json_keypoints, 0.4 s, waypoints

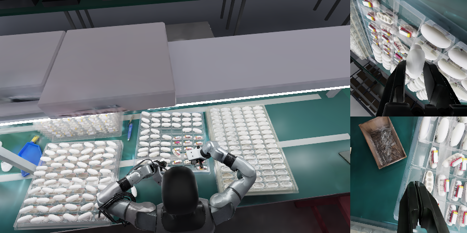R 263 -80 126, -9 52 -85, 99 16 0, 0. L 274 77 111, 44 -44 -78, -17 81 -56, 22. Camera -89 20 1079, 57 -3 -82, -9 -100 -3
{"right": {"points": [273.1, -141.6, 228.2, 252.7, -81.3, 126.0, 272.4, -78.1, 125.9]}, "left": {"points": [220.4, 130.4, 204.8, 270.2, 94.6, 99.5, 277.4, 60.3, 123.0]}}

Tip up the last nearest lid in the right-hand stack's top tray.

{"right": {"points": [239.5, -182.4, 240.4, 221.6, -130.7, 133.2, 241.5, -128.5, 132.8]}, "left": {"points": [220.4, 130.4, 204.7, 270.6, 92.1, 101.1, 276.8, 62.8, 121.2]}}
